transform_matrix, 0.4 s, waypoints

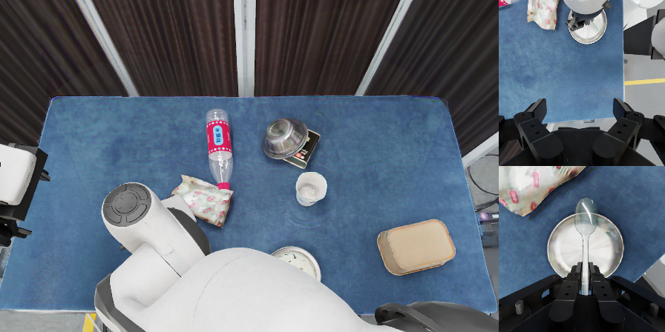R 303 208 82, -6 7 -100, -76 -65 0, 8. L 325 366 330, 2 3 -100, -100 2 -2, 85. Camera 207 -3 886, 37 4 -93, 11 -99 0
right matrix: 0.652 -0.756 -0.061 0.303 -0.752 -0.655 0.073 0.208 -0.096 -0.002 -0.995 0.082; gripper: 0.008
left matrix: -0.017 -1.000 0.024 0.325 -0.999 0.018 0.027 0.366 -0.027 -0.024 -0.999 0.330; gripper: 0.085

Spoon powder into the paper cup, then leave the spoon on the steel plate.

right matrix: 0.656 -0.754 -0.034 0.299 -0.753 -0.657 0.042 0.215 -0.054 -0.002 -0.999 0.068
left matrix: -0.018 -1.000 0.024 0.325 -0.999 0.018 0.027 0.366 -0.027 -0.024 -0.999 0.330
